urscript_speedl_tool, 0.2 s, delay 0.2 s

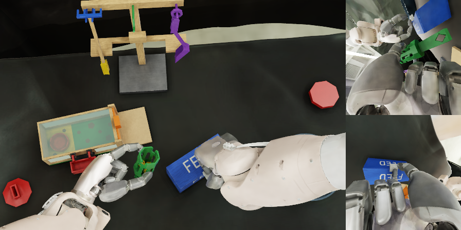R 82 964 175, 3 97 -25, 14 -25 -96, 9, tips -40 -88 195, -39 -103 193, -22 -78 97, -3 -80 91, 16 -86 80. L -63 925 192, 94 28 18, -25 20 95, 41, tips -47 73 197, -46 125 198, -25 79 98, -3 80 94, 15 86 83. Camera 1055, 0 95 32, 100 0 0

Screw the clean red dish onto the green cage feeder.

speedl(in_tool([0.039, 0.009, -0.081, 0.04, 0.00, 0.05]), a=5) # right
rq_move(230) # right
set_thumb([0.000, 0.000, 0.000]) # right
set_index([0.000, 0.000, 0.000]) # right
set_middle([0.000, 0.000, 0.000]) # right
set_ring([0.000, 0.000, 0.000]) # right
set_little([0.000, 0.000, 0.000]) # right
speedl(in_tool([0.000, 0.000, 0.000, 0.00, 0.00, 0.00]), a=5) # left
rq_move(195) # left
set_thumb([0.000, 0.000, 0.000]) # left
set_index([0.000, 0.000, 0.000]) # left
set_middle([0.000, 0.000, 0.000]) # left
set_ring([0.000, 0.000, 0.000]) # left
set_little([0.000, 0.000, 0.000]) # left
